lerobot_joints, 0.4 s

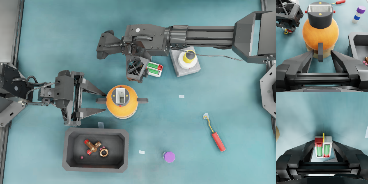R joints -11 41 -18 0 73 5, 95 -3 19, -6 -20 -98, 96 -29 0, 37. L joints -9 1 71 -11 -45 3, -34 133 69, -3 -88 -47, -100 1 4, 39. Camera -151 35 781, 20 -2 -98, 0 -100 2
{"right_j1.pos": -11.2, "right_j2.pos": 41.4, "right_j3.pos": -18.4, "right_j4.pos": -0.5, "right_j5.pos": 73.1, "right_j6.pos": 5.0, "right_grip.pos": 56, "left_j1.pos": -8.9, "left_j2.pos": 0.9, "left_j3.pos": 71.3, "left_j4.pos": -11.0, "left_j5.pos": -45.4, "left_j6.pos": 2.5, "left_grip.pos": 59}

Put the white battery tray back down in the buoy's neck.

{"right_j1.pos": -11.2, "right_j2.pos": 41.4, "right_j3.pos": -18.4, "right_j4.pos": -0.5, "right_j5.pos": 73.1, "right_j6.pos": 5.0, "right_grip.pos": 0, "left_j1.pos": -8.8, "left_j2.pos": 2.1, "left_j3.pos": 71.0, "left_j4.pos": -11.3, "left_j5.pos": -45.9, "left_j6.pos": 2.4, "left_grip.pos": 60}
